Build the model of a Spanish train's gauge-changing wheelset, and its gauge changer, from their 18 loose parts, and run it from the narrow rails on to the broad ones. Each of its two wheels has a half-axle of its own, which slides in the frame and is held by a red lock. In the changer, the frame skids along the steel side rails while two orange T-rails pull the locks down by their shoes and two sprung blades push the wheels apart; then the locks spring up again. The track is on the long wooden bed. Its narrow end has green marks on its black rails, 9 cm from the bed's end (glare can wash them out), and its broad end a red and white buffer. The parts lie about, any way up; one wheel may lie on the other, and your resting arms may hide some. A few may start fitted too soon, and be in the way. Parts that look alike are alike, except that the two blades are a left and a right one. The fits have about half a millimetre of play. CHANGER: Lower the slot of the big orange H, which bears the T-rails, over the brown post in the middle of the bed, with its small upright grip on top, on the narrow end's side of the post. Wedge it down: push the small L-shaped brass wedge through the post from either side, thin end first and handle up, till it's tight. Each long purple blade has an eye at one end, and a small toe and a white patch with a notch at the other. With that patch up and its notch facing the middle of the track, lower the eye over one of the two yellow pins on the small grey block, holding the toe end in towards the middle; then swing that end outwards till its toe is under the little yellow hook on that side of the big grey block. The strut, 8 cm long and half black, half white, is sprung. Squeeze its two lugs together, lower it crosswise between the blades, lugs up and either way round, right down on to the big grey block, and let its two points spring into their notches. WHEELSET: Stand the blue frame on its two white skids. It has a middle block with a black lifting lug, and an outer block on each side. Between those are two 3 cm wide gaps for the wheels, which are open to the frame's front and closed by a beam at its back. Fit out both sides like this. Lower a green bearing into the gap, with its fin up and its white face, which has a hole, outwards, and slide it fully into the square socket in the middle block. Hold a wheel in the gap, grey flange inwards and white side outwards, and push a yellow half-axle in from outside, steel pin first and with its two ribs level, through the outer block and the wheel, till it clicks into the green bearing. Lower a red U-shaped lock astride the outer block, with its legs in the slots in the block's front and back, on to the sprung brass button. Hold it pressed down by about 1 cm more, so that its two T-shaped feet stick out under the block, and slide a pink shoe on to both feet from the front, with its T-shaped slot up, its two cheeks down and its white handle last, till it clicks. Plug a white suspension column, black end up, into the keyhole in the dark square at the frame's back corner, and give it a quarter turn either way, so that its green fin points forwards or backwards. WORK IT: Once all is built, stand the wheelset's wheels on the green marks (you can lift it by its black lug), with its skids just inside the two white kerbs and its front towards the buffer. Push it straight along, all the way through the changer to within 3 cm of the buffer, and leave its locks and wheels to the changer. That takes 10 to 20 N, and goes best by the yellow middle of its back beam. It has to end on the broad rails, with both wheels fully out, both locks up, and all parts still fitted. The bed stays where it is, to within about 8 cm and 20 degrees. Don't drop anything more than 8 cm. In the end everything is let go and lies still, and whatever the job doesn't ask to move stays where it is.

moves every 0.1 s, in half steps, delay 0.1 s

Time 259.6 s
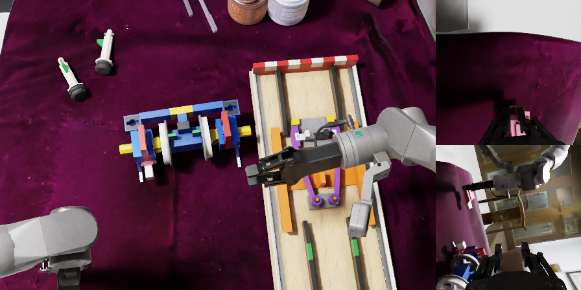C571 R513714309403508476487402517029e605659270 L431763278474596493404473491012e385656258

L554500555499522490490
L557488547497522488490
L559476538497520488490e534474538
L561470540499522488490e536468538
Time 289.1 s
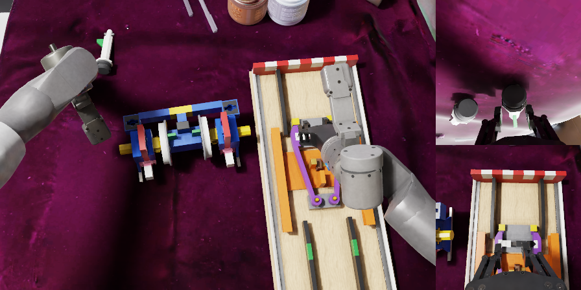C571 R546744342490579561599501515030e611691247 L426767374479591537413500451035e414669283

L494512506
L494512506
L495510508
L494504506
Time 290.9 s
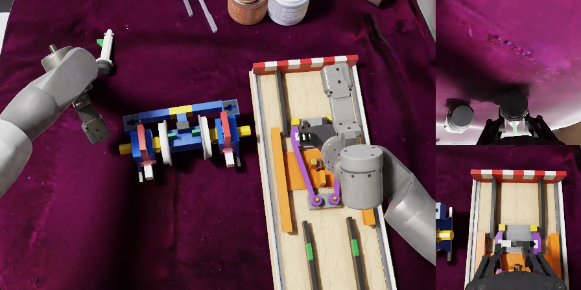C571 R546744342490579561599501515030e611691247 L424770376479590537413500450021e416671283

L500500500500500500484
L500498500500500500484
L500498500500500500484
L502472500500498496490
L504442500498496492490
L518426499493490482490
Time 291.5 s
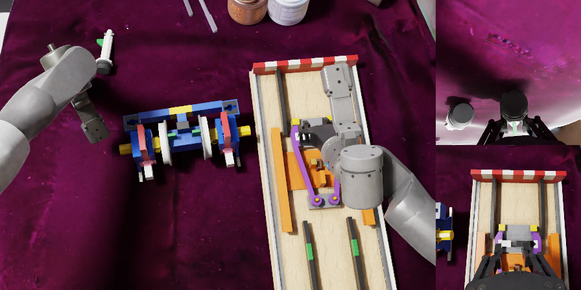C571 R546744342490579561599501515030e611691247 L424768375480591536414500450018e415670283

L532428498490484475490
L524452501495488480490
L524454499493488480490
L533446490488482475490
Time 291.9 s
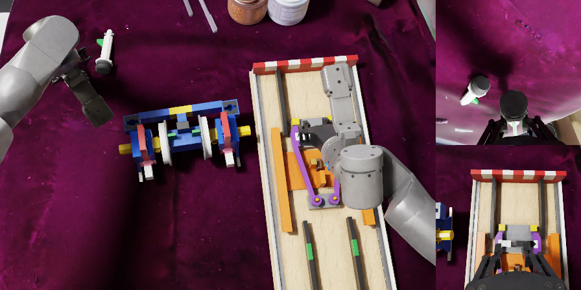C571 R546744342490579561599501515030e611691247 L429757375489595530418508443018e412665283

L526452502495488482490
L524454501493488482490
L536448492488482475490
L530456500495488482490
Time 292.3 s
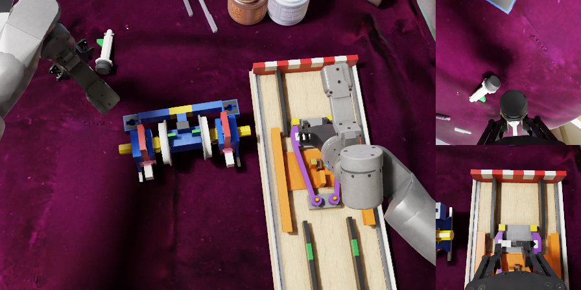C571 R546744342490579561599501515030e611691247 L435747372502598520428515432018e412662283

L532460498493488482490
L545454489488482475490
L536462498495488480490
L540470494493488480490
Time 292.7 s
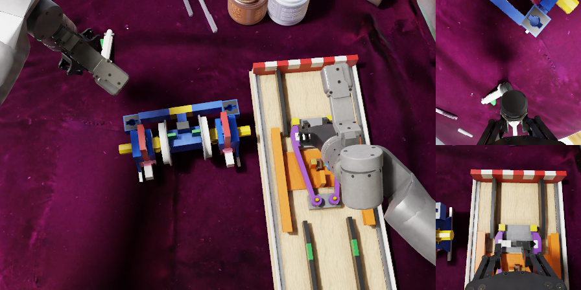C571 R546744342490579561599501515030e611691247 L443739370515598515438521424018e413661283

L555470487488482475490
L540476494493488482490
L545484489491488483490e504486504
L563484484488484475490e504488502
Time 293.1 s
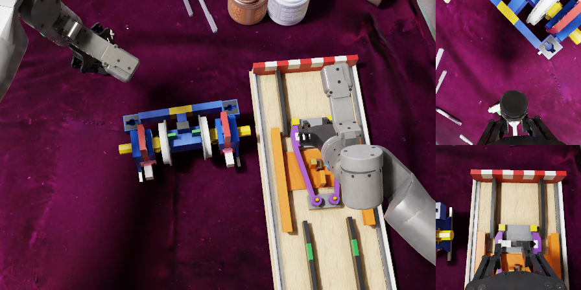C571 R546744342490579561599501515030e611691247 L452734368528595510449524417018e413660283

L538488492493490484490
L543494489491488483490
L563494484488482475490
L547496487491488483490
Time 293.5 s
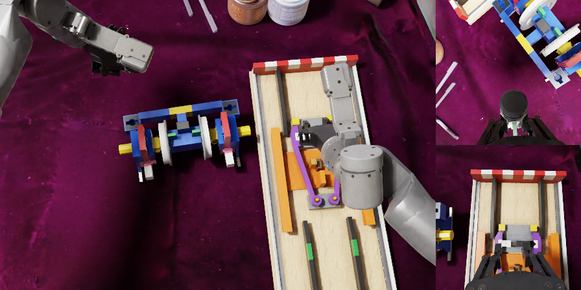C571 R546744342490579561599501515030e611691247 L463732366541591507462524411018e414660284

L547498485491490483490
L563498484488484475490
L547500487493488482490e496500498
L545500485491488483490e494500496
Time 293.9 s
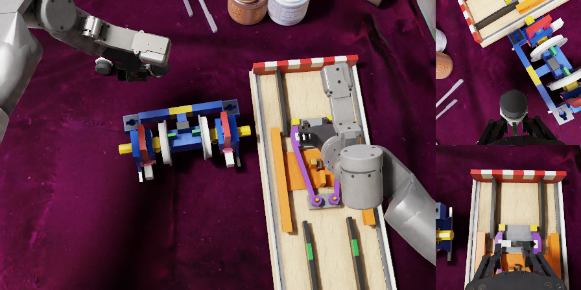C571 R546744342490579561599501515030e611691247 L474731363554584506475522406018e413663283

L555498483489484477490
L545500485491490483490
L547502485491490483490
L563496484488482475490
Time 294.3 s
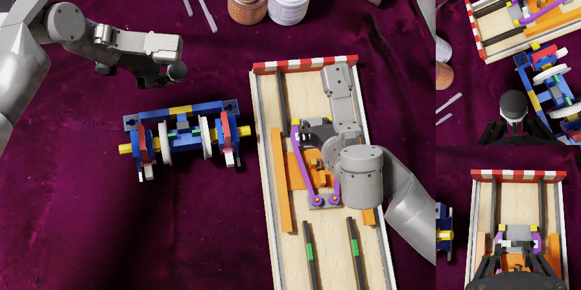C571 R546744342490579561599501515030e611691247 L483731361564577506487519403018e412665282

L547500483491488481490
L545500483491490481490
L561496486488484475490
L547500485491488483490
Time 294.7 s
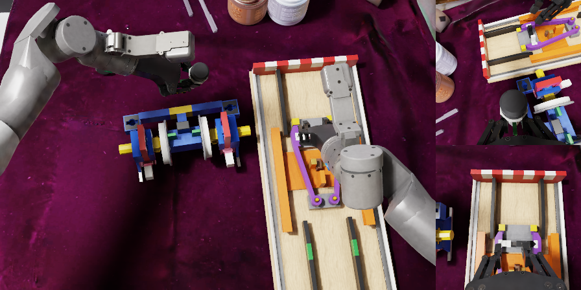C571 R546744342490579561599501515030e611691247 L494731358574566509500513401018e411669281

L541502485491490485490
L543498489491488481490
L541504485491490483490
L531502488493494488490
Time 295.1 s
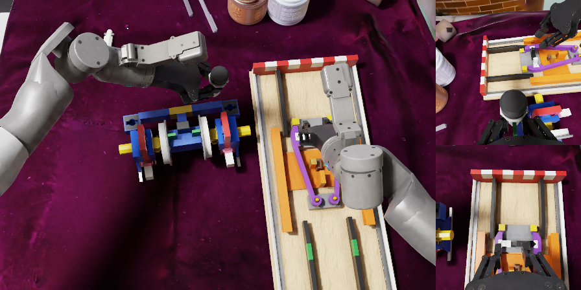C571 R546744342490579561599501515030e611691247 L503731356581557511510506401018e411674280

L521508491496496492490
L514514495498496494490
L510516495498498494490
L510512497498498494490
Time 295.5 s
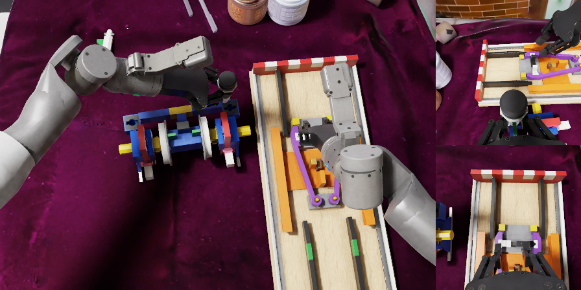C571 R546744342490579561599501515030e611691247 L506734355584553513513502401018e411677279

L506510500
L506510500500498496490
L506510500500498496490
L506508500498498496490
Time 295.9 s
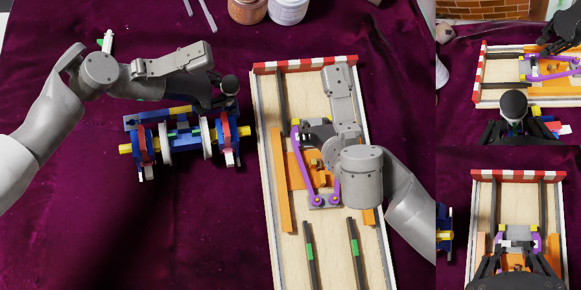C571 R546744342490579561599501515030e611691247 L508737354585551513515501401018e412679279

L504502500
hold
hold
L502496502
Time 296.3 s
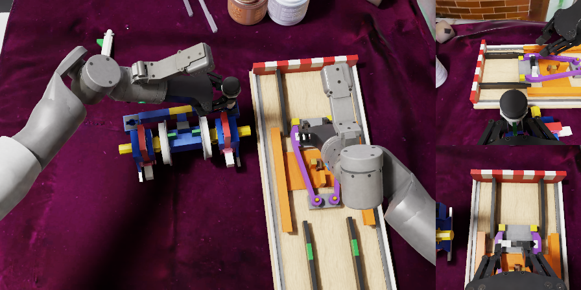C571 R546744342490579561599501515030e611691247 L508738354585551513515500401018e413680279

L502496502
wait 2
L500500498
L500502496
L500508496
L500512498
L500514500
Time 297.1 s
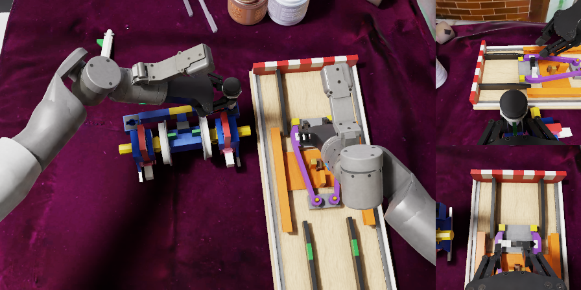C571 R546744342490579561599501515030e611691247 L508738354586550513515500401018e413680278

L500514498
L500516498
L498516498
L500500500500500500490
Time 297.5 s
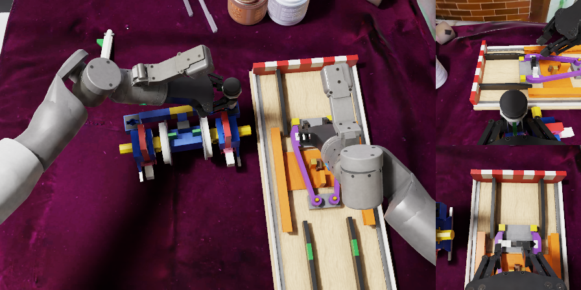C571 R546744342490579561599501515030e611691247 L509739354586549514515501401018e413681278

L500500500
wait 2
L500496500
L500490500
L500492500
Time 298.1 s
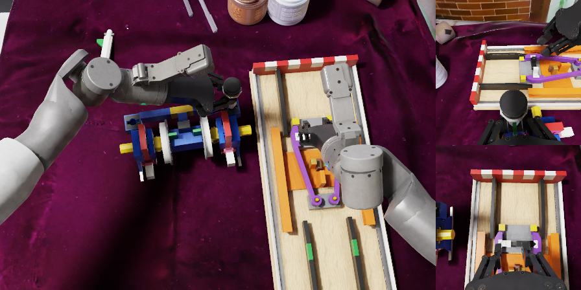C571 R546744342490579561599501515030e611691247 L509739354586549514515500401018e413681279

L500494500
hold
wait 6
L496502496
L494504494
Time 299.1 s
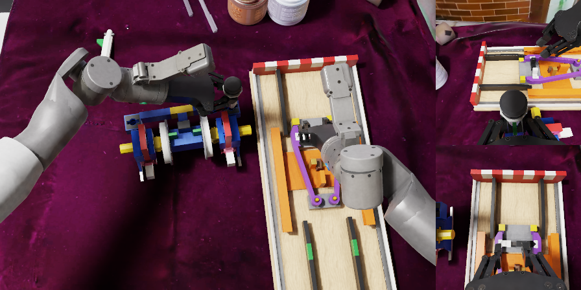C571 R546744342490579561599501515030e611691247 L509738354586549513515501401018e413681278

L496510494
L500516496
L500514498
L500514498
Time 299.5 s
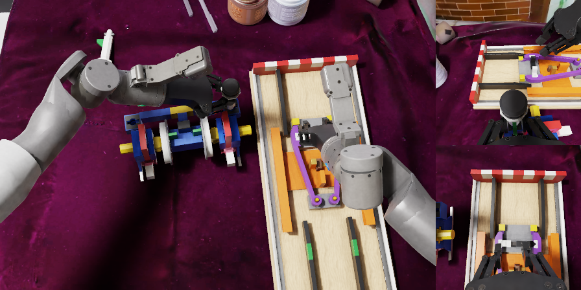C571 R546744342490579561599501515030e611691247 L508739354586549514516501401018e412681278

L500518498
L498518496
L498518496
L498520496
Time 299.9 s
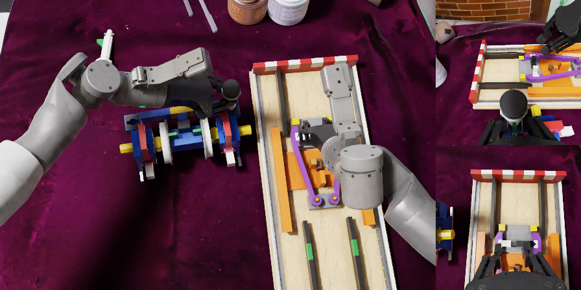C571 R546744342490579561599501515030e611691247 L508740354586548514516501401018e413682278

L498520496
L498514496
L498510496
L498510498
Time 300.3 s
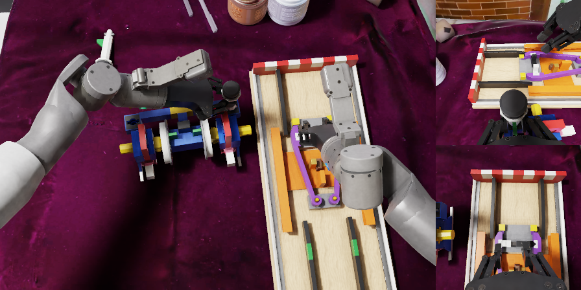C571 R546744342490579561599501515030e611691247 L508742354586548514516501401018e414682278

L498510498
L498506496
L498506496
L498506498
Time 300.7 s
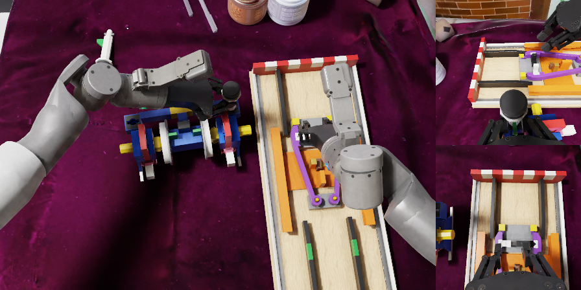C571 R546744342490579561599501515030e611691247 L508742354586549514516501401018e414683278

L498506498
L498506496
L498506496
L500506496
L498506498
L498506498
L500504496
L498504496
L498506498
L498506498
L500504496
L498504496
L498506498
L498506498
L500504498
L498504498
L498506498
L498504498
L498508498
L500512496
L498512498
L498510498
L498508498
L498506498
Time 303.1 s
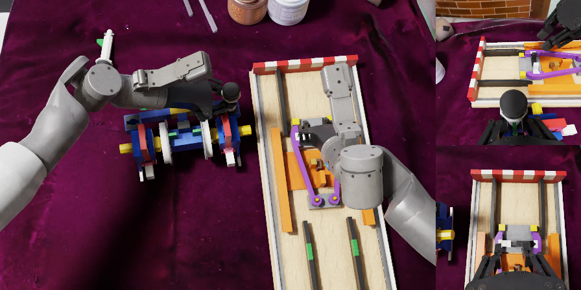C571 R546744342490579561599501515030e611691247 L508743354586549514516501401018e414683278

L498506498
L498506498
L498506498
L498504498
L498504498
L500504498
L500504498
L500504498
L498504498
L498504498
L500504498498486502490
L500504500498470502490
L500502496498466500490
L498502494498466500490
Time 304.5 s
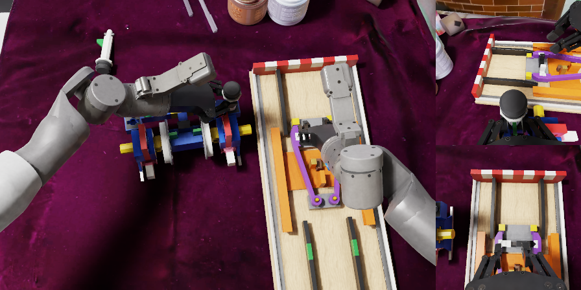C571 R546744342490579561599501515030e611691247 L509743355583549525529501404018e410684275

L500502494500466500490
L500502494500466500490
L500502494498464500490
L500502496498466500490
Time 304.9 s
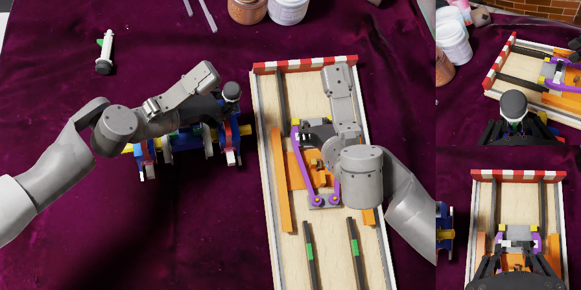C571 R546744342490579561599501515030e611691247 L508743355574549546553501415018e405687270

L500502496498466498490e502538476
L500502496498466498490e509542477
L502502494498464498490
L502502496498464500490
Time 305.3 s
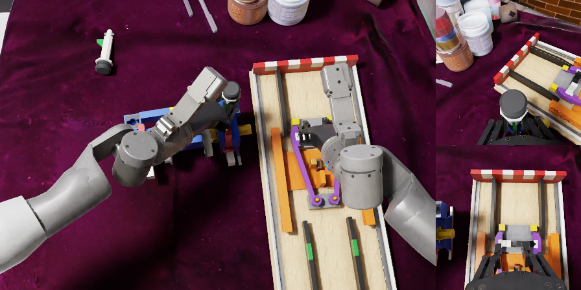C571 R546744342490579561599501515030e611691247 L508743355559549564573501432018e406693266

L504502496498466500490
L504502496498466498490
L504502496498466498490
L504502496498466498490
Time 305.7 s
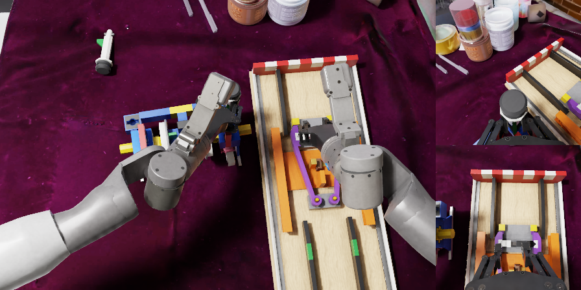C571 R546744342490579561599501515030e611691247 L507743355541549577588501453018e412700265

L504502496498466498490
L504502498498464498490e561542488
L502502498498464498490e567542488
L504502498498464498490
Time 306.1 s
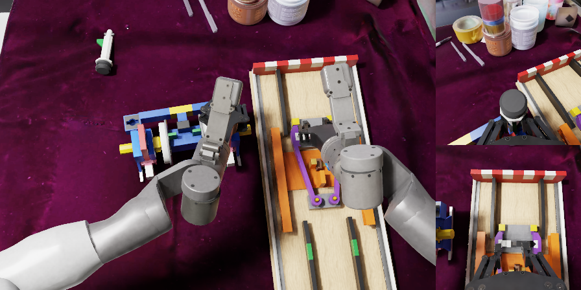C571 R546744342490579561599501515030e611691247 L507743355519549585597501477018e423708264

L504502498500466498490
L504502500500466498490
L502502500498464498490
L504502500498464498490e585520483
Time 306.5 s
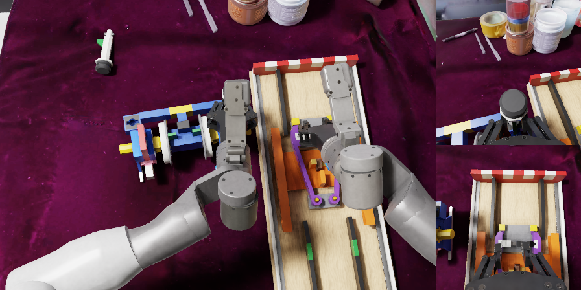C571 R546744342490579561599501515030e611691247 L507743355497549587600501503018e437713263

L504502500498480498490e555516483
L504504498498494496490
hold
hold
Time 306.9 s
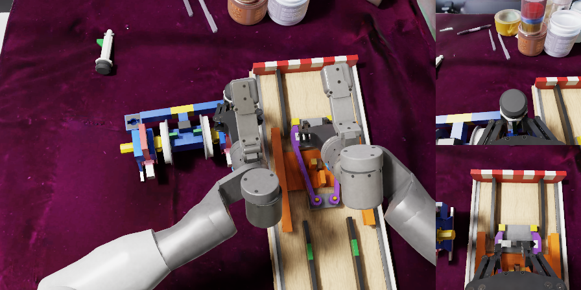C571 R546744342490579561599501515030e611691247 L507743355486549586599501515018e446715261

L500500500498500498518
L500500500498500498518
L500500500500500498515
hold
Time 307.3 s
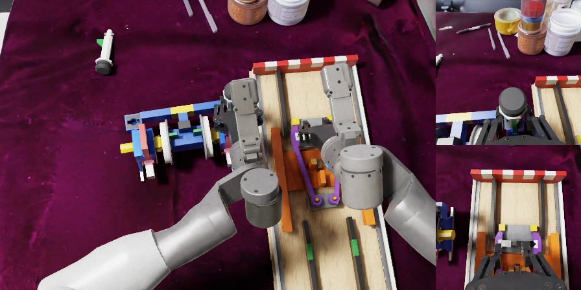C571 R546744342490579561599501515030e611691247 L507744354487550586599501515032e446715261

hold
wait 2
L502482476
L505468450498502498500
L508478461
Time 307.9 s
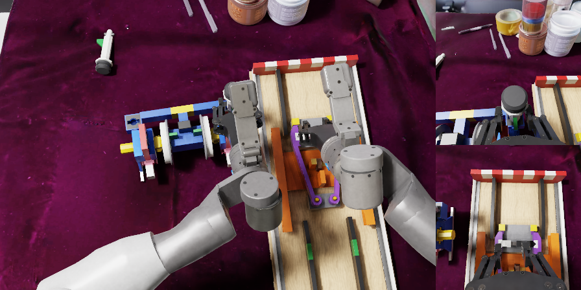C571 R546744342490579561599501515030e611691247 L507741351487549586599500515034e445716260

L473494480498506496500
L441492490498510496500
L425492491498512496500e431520448
L428492504498512496500e441516448
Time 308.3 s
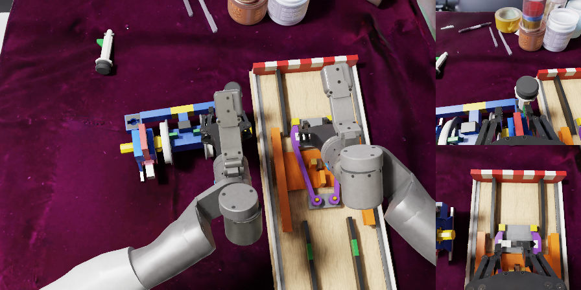C571 R546744342490579561599501515030e611691247 L501739347494551586600498508034e437718254

L427504513496510496500
L423500525498510498500
L449498517498506498500
L451496521498506498500e467496484
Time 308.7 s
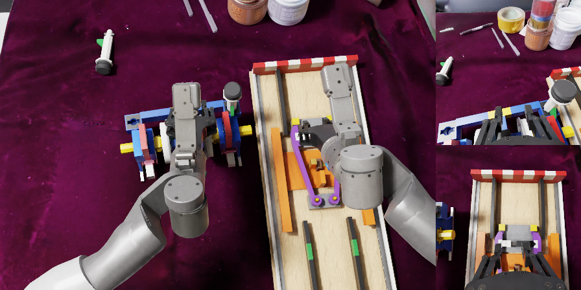C571 R546744342490579561599501515030e611691247 L487739350502553585600496500034e424719247

L447498525498512496500e459490483
L426500533498510498500
L449500523
L451498525500506498500
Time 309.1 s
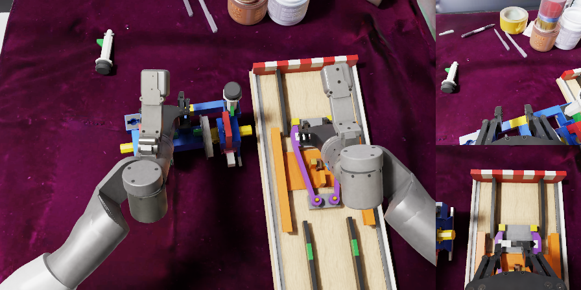C571 R546744342490579561599501515030e611691247 L477739355509554584600494493034e415716245

L446500531498510496500
L422498541498508500500
L452496527
L450498527498504500500
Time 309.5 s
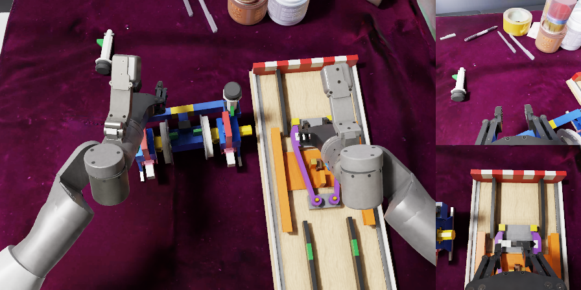C571 R546744342490579561599501515030e611691247 L467739360516555582599492486034e407710245

L446500531496510496500
L425498543498508498500
L450496529e484484505
L450498527494498504500e499492512
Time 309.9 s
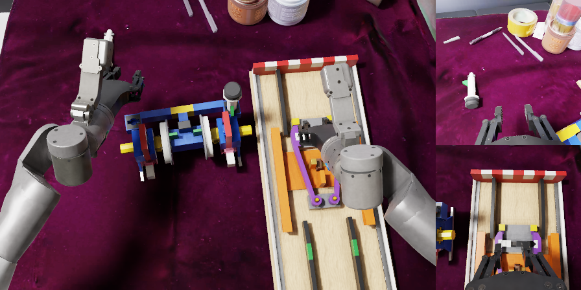C571 R546744342490579561599501515030e611691247 L457739366522556580597490480034e401705246

L444500532490496505500
L430496540490492505500
L454494529492494502500
L456496529492496502500
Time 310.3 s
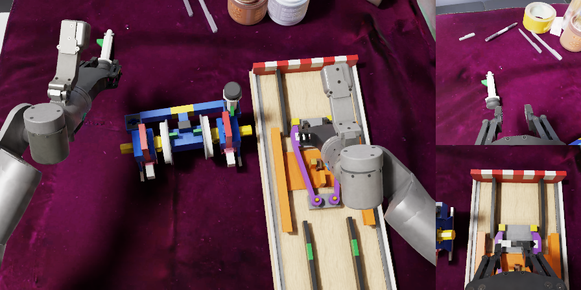C571 R546744342490579561599501515030e611691247 L447739372519561577598492483034e401703250

L446500533490496505500
L432500540490494507500
L456498527494496504500
L464516528492496502500
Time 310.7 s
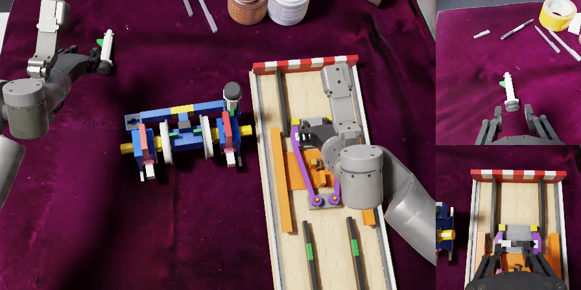C571 R546744342490579561599501515030e611691247 L437739378515567573599494486034e401699256

L464536536488496505500
L460536541488494507500
L499540522488494505500
L530546506490494505500
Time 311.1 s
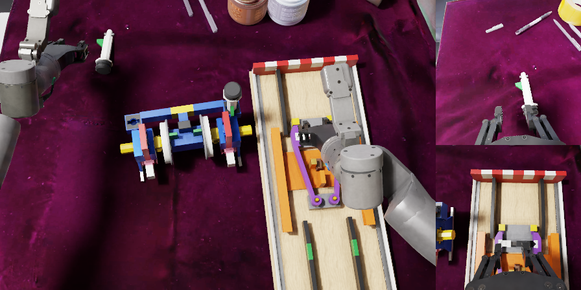C571 R546744342490579561599501515030e611691247 L430746384510572569599497489034e405697262

L544548499490496503500
L534540500492498502500
L518520501
L512516503496498502500
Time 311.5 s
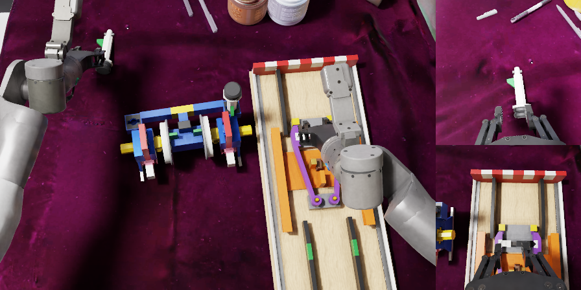C571 R546744342490579561599501515030e611691247 L437754385507576564600498492034e412698266

L508518505
L514520505496498500500
L510516505
L508512505
